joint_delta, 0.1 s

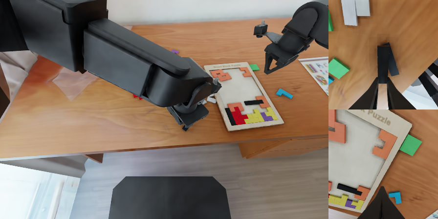R joints -64 54 70 -92 -75 -3 89, 562 -308 64, -1 0 -100, 54 -84 -1, 0. L joints 84 -9 -110 117 95 51 -65, 403 -23 29, 0 0 -100, -84 -54 0, 13. Torso joints 140. Base. Camera 219 25 409, 50 0 -87, 0 -100 0

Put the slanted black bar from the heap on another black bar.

L497506500504500514501487 B500500500
